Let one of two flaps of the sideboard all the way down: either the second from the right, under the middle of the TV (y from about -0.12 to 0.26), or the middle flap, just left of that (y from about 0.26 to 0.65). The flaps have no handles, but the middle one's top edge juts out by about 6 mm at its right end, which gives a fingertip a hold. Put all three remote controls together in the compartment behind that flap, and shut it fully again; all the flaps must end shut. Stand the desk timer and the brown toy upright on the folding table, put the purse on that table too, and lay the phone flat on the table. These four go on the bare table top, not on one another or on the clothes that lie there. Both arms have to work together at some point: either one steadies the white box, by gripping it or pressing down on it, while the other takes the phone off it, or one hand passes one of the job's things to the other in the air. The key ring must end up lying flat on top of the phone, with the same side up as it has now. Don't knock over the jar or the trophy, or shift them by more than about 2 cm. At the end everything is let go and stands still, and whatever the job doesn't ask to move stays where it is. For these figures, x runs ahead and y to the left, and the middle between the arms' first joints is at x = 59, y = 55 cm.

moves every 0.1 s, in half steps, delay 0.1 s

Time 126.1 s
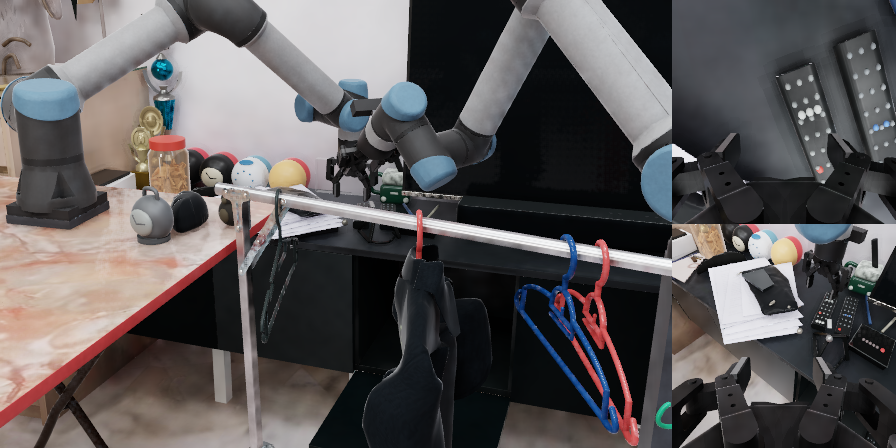C518 R513605662474561575594500533057 L512648752499600500592501461071

L530462496502462499494
L527464495502464499489
L526464496499466498495
L517474497499478498495
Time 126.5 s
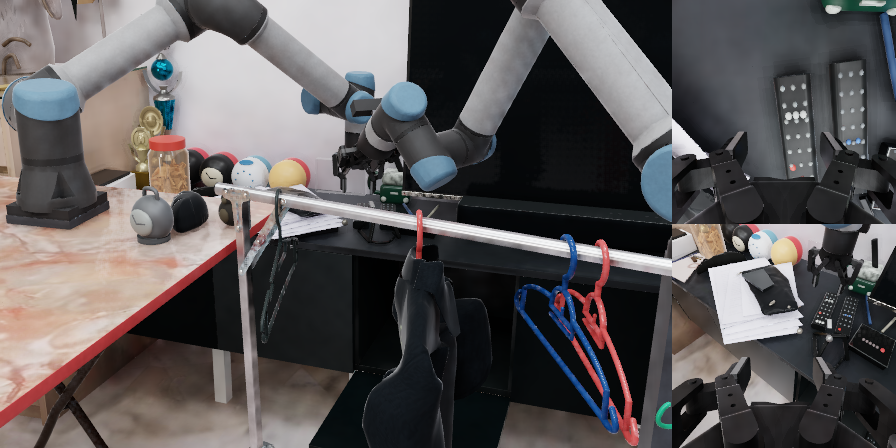C518 R513605662474561575594500533057 L516643752499600500599501484059

L512482497500490500500
L506490499
L506492499
L504494500
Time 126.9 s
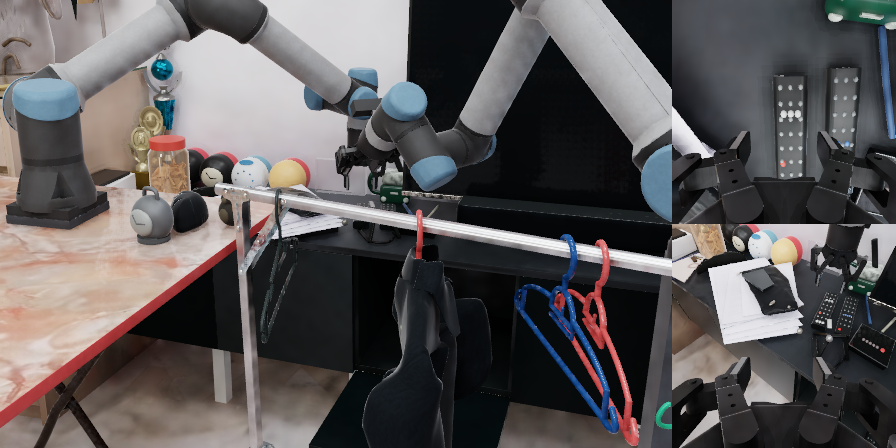C518 R513605662474561575594500533057 L517642752499600500599501488059

L503494498
L502496499
L502496499
hold
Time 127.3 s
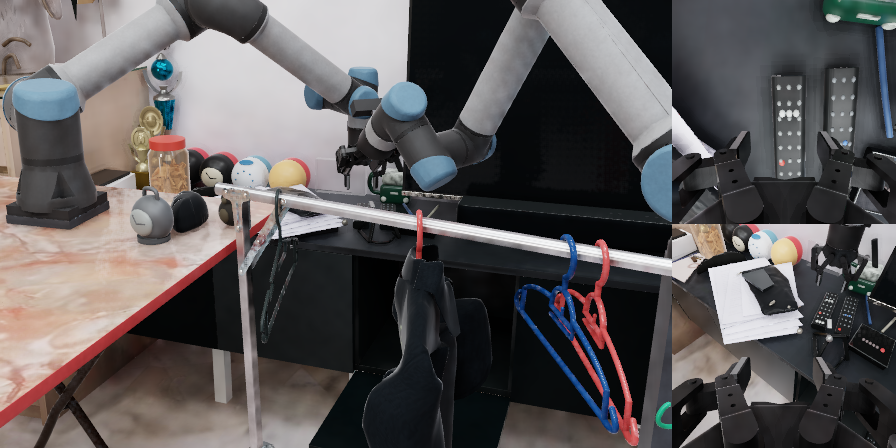C518 R513605662474561575594500533057 L517641752499600500599501488059

hold
L502510499
L503522501501498497500
L504534500
L502538499500496500500
L499542498
L499538498
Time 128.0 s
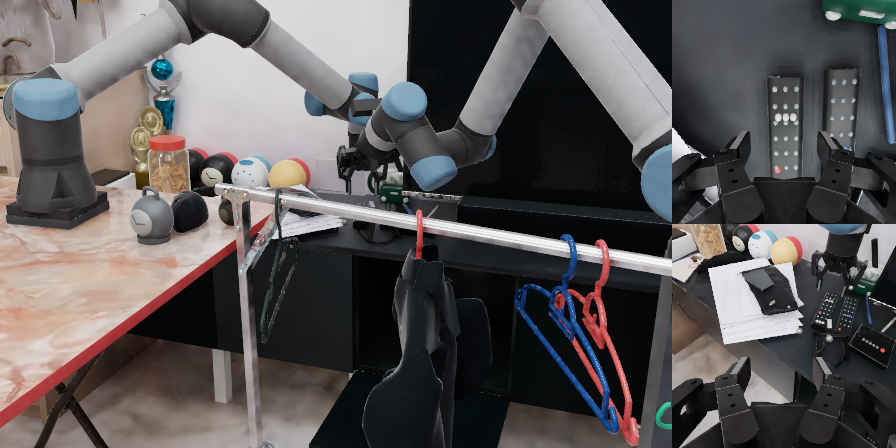C518 R513605662474561575594500533057 L518646752500600500599500490059

L499538498
L499538498
L499542498
L499542498
